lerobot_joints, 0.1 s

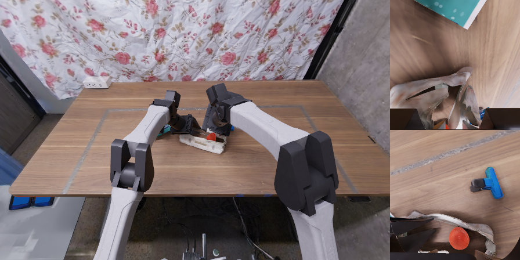R joints 23 130 115 -39 11 36, 518 -40 81, 61 4 -79, -21 -95 -21, 55. L joints -13 157 147 -55 22 -93, 573 17 37, 31 -46 -83, 89 -15 42, 25. Camera 17 30 634, 68 0 -73, -1 -100 -1
{"right_j1.pos": 22.7, "right_j2.pos": 130.4, "right_j3.pos": 115.3, "right_j4.pos": -38.9, "right_j5.pos": 11.3, "right_j6.pos": 35.8, "right_grip.pos": 74, "left_j1.pos": -12.5, "left_j2.pos": 156.6, "left_j3.pos": 147.2, "left_j4.pos": -54.5, "left_j5.pos": 22.3, "left_j6.pos": -92.7, "left_grip.pos": 34}

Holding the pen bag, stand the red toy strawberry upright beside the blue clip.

{"right_j1.pos": 22.4, "right_j2.pos": 136.4, "right_j3.pos": 119.5, "right_j4.pos": -39.1, "right_j5.pos": 11.6, "right_j6.pos": 35.8, "right_grip.pos": 77, "left_j1.pos": -12.5, "left_j2.pos": 155.9, "left_j3.pos": 145.7, "left_j4.pos": -55.0, "left_j5.pos": 21.0, "left_j6.pos": -92.5, "left_grip.pos": 41}
